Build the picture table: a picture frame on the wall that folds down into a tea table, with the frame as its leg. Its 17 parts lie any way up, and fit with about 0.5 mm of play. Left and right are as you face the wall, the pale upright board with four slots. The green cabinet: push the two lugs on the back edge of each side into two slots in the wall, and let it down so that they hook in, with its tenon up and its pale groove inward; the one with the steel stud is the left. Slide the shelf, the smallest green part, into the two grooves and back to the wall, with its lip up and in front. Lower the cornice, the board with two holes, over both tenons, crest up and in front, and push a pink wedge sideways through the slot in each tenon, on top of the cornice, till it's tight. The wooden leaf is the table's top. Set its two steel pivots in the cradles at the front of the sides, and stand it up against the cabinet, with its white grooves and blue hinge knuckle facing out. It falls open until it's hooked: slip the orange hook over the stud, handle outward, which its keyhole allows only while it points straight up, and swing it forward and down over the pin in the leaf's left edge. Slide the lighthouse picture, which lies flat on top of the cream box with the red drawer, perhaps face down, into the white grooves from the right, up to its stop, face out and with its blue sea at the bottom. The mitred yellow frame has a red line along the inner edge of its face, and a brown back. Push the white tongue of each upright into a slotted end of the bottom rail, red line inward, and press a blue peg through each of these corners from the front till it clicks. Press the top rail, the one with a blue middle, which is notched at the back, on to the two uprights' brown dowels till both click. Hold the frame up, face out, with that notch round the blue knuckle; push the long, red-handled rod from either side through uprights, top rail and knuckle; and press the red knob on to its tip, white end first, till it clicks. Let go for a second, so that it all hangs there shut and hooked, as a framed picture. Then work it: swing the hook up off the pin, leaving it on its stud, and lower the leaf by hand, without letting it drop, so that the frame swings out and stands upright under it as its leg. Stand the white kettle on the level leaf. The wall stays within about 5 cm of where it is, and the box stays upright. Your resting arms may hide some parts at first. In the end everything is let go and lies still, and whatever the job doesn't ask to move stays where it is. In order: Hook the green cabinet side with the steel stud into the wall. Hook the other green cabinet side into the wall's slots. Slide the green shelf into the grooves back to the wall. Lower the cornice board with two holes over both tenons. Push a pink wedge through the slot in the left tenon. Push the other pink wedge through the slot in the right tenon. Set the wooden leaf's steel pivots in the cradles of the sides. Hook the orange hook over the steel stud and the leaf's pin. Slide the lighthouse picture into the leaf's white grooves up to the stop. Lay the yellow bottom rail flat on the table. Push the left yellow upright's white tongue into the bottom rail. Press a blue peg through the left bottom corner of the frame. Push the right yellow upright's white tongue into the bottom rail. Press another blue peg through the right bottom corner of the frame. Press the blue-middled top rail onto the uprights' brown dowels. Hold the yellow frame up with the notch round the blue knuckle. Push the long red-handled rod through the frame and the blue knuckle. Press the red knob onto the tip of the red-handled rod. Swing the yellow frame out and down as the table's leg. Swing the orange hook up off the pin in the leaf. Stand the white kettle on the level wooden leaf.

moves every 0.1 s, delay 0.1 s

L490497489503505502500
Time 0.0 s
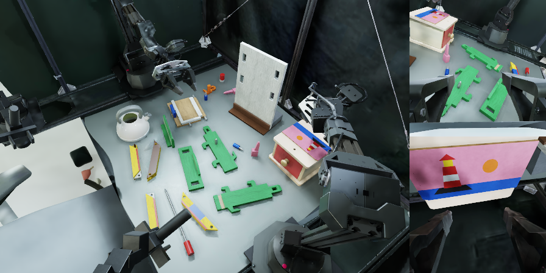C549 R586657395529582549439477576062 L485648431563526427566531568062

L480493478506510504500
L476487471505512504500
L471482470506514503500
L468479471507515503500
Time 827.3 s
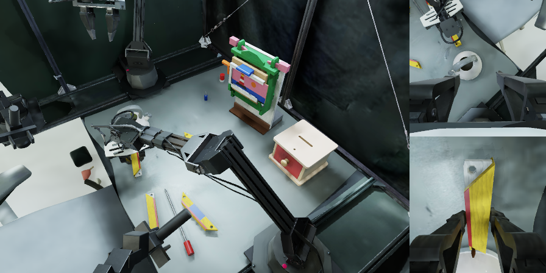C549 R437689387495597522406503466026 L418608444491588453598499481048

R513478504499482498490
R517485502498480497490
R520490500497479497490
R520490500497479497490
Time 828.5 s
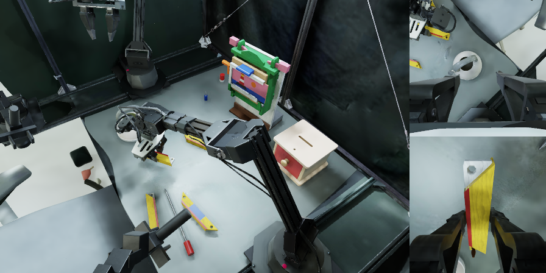C549 R458685387496600506462504407026 L418608444491588453598499481048

R519493495497478500490
R519494494497478501490
R519494493496479501490
R518494493496479502490
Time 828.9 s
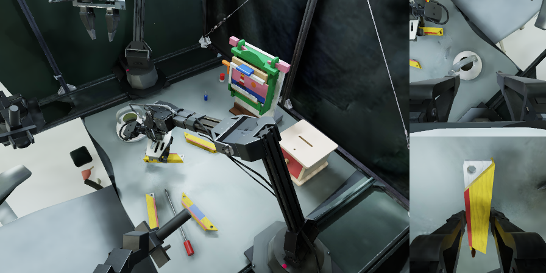C549 R466685385496600500491500400026 L418608444491588453598499481048

R518494492496478502490
R518495492497478503490
R519497492497479503490
R519497491496479503490
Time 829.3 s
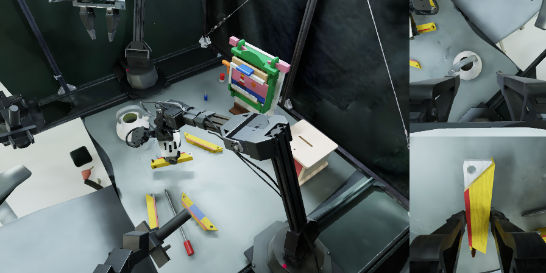C549 R473684383494600495519496402026 L418608444491588453598499481048

R519497492496479503490
R519497491496479504490
R519497490497479504490
R519499489497479504490
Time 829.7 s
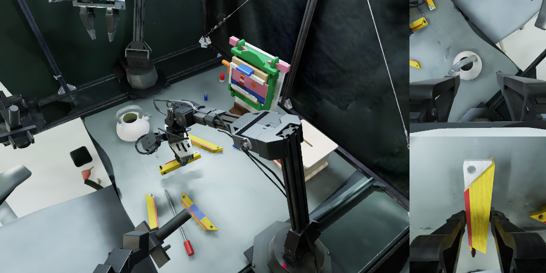C549 R480684381493599489546493412026 L418608444491588453598499481048

R518498489497479505490
R519500489496479505490
R521500490496479505490
R523501490497479506490
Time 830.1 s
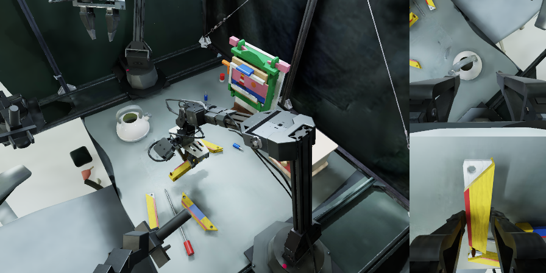C549 R487684378492598484570494429026 L418608444491588453598499481048

R523501490497480507490
R529504496497481506490
R533506502497484505490
R528506503498490504490
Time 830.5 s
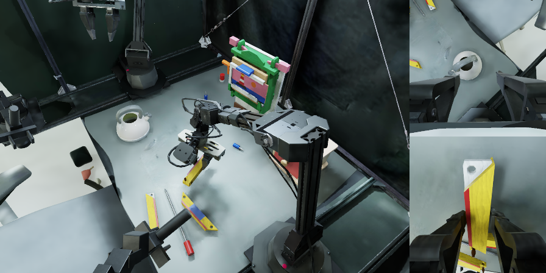C549 R496685378489597479586499450026 L418608444491588453598499481048

R524506505498496502490
R519505505
R517505506
R515506505
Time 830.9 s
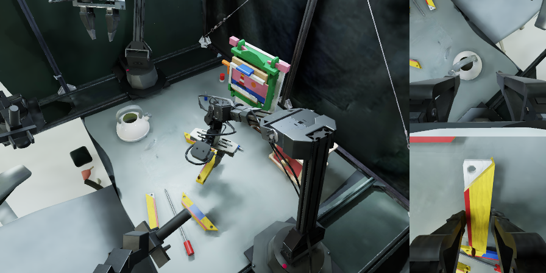C549 R504686381488597479588501453026 L418608444491588453598499481048

R513506503
R511507501
R509507500
R508508500
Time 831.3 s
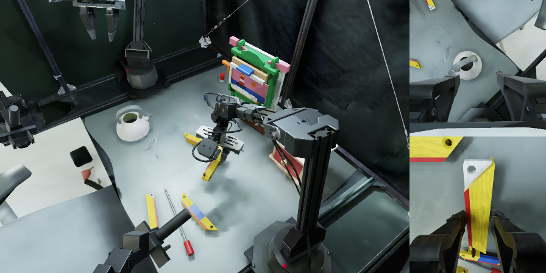C549 R507686383487597479588502453026 L418608444491588453598499481048

R508508500
R508508500
R506507499
R504507498
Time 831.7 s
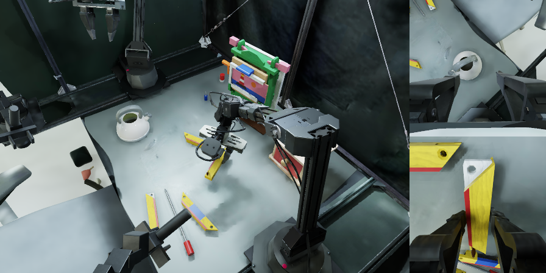C549 R510687385487597479588501453026 L418608444491588453598499481048

R501506497
R500505496
R501506496
R501506496
R500506496
R501506496
R501506496
R500505496
R500506496
R501504497
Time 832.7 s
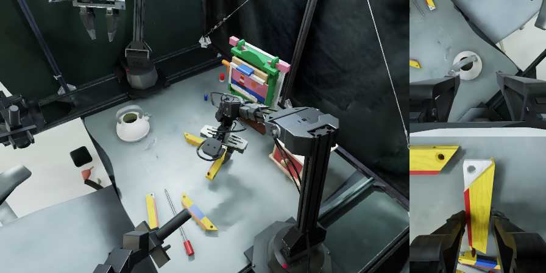C549 R510688385488597479588501453026 L418608444491588453598499481048

R500503497
R500503497
R500503497
R500503497
R501503497
R501503497
R500503497
R500504497
R500503497
R501503497
R500503497
R501508498
R500511499
R500513499
R500512499498499500490
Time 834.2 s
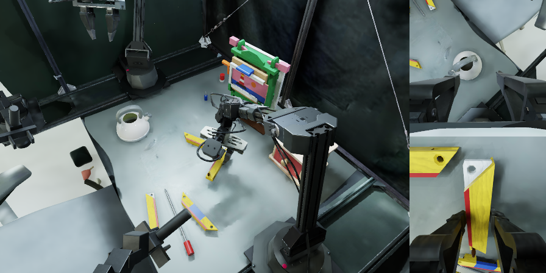C549 R510690385488597479588501453026 L418608444491588453598499481048

R501511498
R501511498
R501512498
R501509497
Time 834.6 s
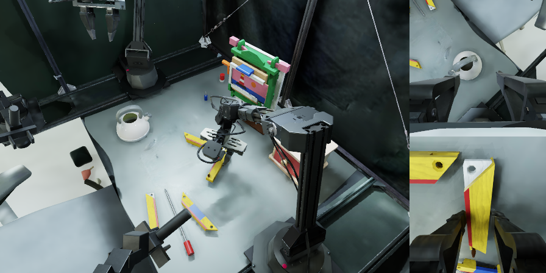C549 R510692386488597479589501454026 L418608444491588453598499481048

R500506497
R500504497
R500503497
R500503497498500500514
R500503497
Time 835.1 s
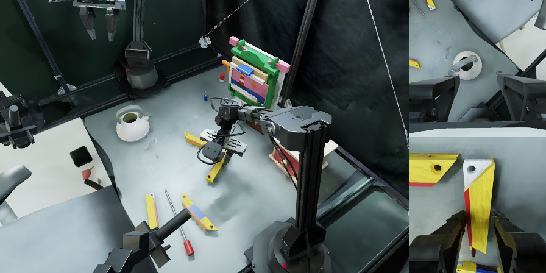C549 R510693386488597478589501454027 L418608444491588453598499481048

R500503497
R500503497498500500491
R500504497498500500490
R501503497498500500494
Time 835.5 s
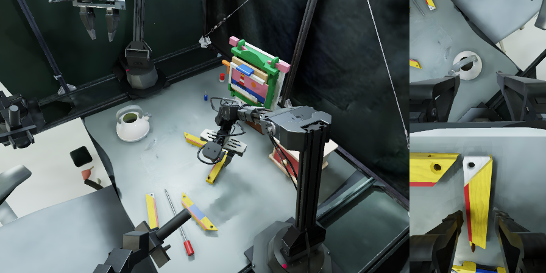C549 R510693386488597478589501454029 L418608444491588453598499481048

R500503497
R500503497
R500503496
R500503497
R500503497
R500504497
R501504497
R500503497
R500503497
R500503498
R500502498
R500503498
R500503497
R500503497
R500503497
R501503497
R500503497
R501502498
R500502498
R501502498
R499502499
R498502499
R495501501500500500500
R493500503
R490500505
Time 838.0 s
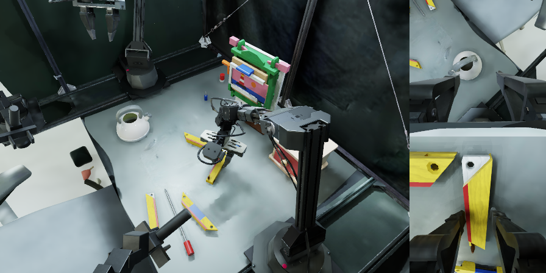C549 R510694385488597477589500454029 L418608444491588453598499481048

R488499506
R490499504
R490499503
R489499504
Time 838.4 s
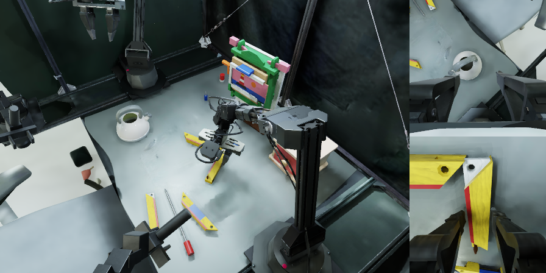C549 R508694387488597477589500454029 L418608444491588453598499481048

R490499503
R488499503500498500500
R488500503
R489499503
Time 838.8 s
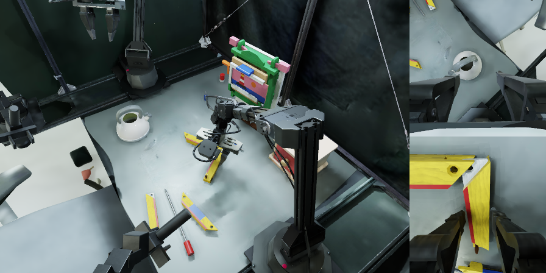C549 R506694388488597477589500454029 L418608444491588453598499481048

R492499502
R494499501
R494500501
R495499501
